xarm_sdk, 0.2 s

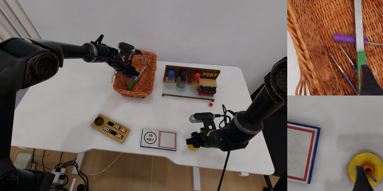R 222 -235 63, 30 10 -95, 25 -97 -2, 36. L 500 84 119, 45 -21 -87, -42 -91 0, 25. Camera -1 -35 681, 55 6 -83, 10 -99 0
right.set_servo_cartesian([222.4, -234.9, 63.1, -178.8, -18.3, 13.8])
right.set_gripper_position(306)
left.set_servo_cartesian([500.1, 83.6, 119.0, -180.0, -29.7, -24.6])
left.set_gripper_position(213)

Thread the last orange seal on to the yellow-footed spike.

right.set_servo_cartesian([270.2, -262.0, 87.9, -179.4, -20.4, 10.3])
right.set_gripper_position(311)
left.set_gripper_position(215)
